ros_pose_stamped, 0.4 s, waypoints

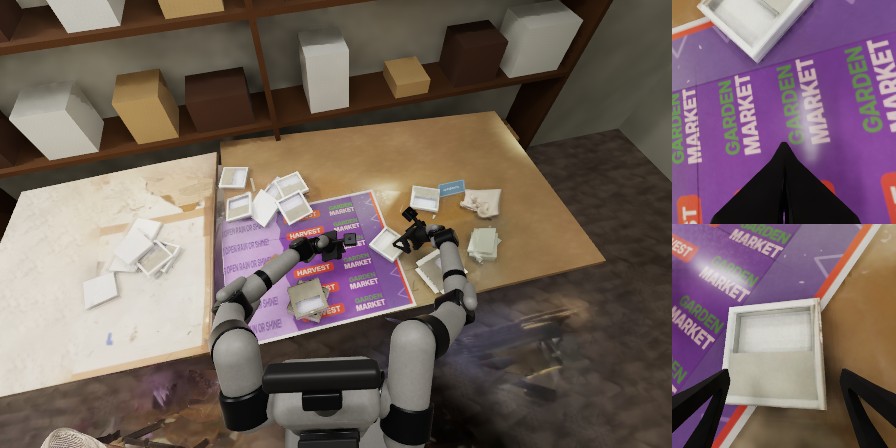R 583 -266 61, 32 61 -73, 72 -65 -22, 89. L 533 -42 64, 18 -53 -83, -98 -3 -20, 0. Camera -104 -33 1212, 55 1 -83, -2 -100 -3
right_pose: {position: {x: 0.5826, y: -0.2665, z: 0.0611}, orientation: {x: -0.864, y: -0.341, z: -0.282, w: 0.241}}
right_gripper: {position: 0.0891}
left_pose: {position: {x: 0.5328, y: -0.0419, z: 0.0639}, orientation: {x: 0.666, y: -0.685, z: 0.267, w: 0.126}}
left_gripper: {position: 0.0000}

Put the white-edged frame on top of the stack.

right_pose: {position: {x: 0.5809, y: -0.2727, z: 0.0596}, orientation: {x: -0.870, y: -0.336, z: -0.277, w: 0.232}}
right_gripper: {position: 0.0900}
left_pose: {position: {x: 0.5330, y: -0.0413, z: 0.0635}, orientation: {x: 0.666, y: -0.686, z: 0.266, w: 0.126}}
